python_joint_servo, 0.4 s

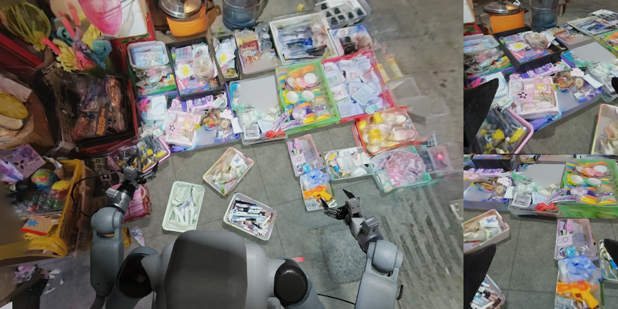R joints -136 52 106 124 52 -28 -47, 299 -445 509, 77 29 -57, 37 -93 2, 100. L joints 102 -63 -69 -135 -40 34 22, 414 314 504, 92 -26 -30, -26 -96 5, 99. Camera 79 -36 1576, 32 0 -95, 5 -100 2
right.servo_j([-2.368, 0.910, 1.851, 2.161, 0.903, -0.485, -0.816])
right.gripper.move(0.100)
left.servo_j([1.778, -1.102, -1.204, -2.359, -0.693, 0.591, 0.376])
left.gripper.move(0.099)

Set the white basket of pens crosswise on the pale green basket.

right.servo_j([-2.391, 0.840, 1.535, 2.218, 0.881, -0.474, -0.512])
right.gripper.move(0.066)
left.servo_j([1.859, -1.044, -0.919, -2.460, -0.638, 0.659, 0.127])
left.gripper.move(0.066)
